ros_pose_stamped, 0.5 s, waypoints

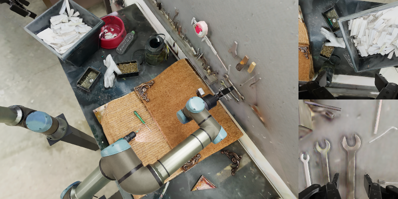R 973 -156 318, 100 -6 -1, 1 -8 100, 49. L 312 624 581, 48 -2 -88, -1 100 -3, 88. Camera 392 -245 1210, 19 30 -93, 84 -55 0
right_pose: {position: {x: 0.9725, y: -0.1563, z: 0.3182}, orientation: {x: 0.537, y: 0.468, z: 0.501, w: 0.491}}
right_gripper: {position: 0.0485}
left_pose: {position: {x: 0.3116, y: 0.6243, z: 0.5810}, orientation: {x: -0.006, y: 0.969, z: -0.012, w: 0.245}}
left_gripper: {position: 0.0876}

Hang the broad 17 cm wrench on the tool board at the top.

right_pose: {position: {x: 0.8622, y: -0.1493, z: 0.3983}, orientation: {x: 0.614, y: 0.536, z: 0.414, w: 0.405}}
right_gripper: {position: 0.0872}
left_pose: {position: {x: 0.3115, y: 0.6244, z: 0.5811}, orientation: {x: -0.006, y: 0.969, z: -0.011, w: 0.245}}
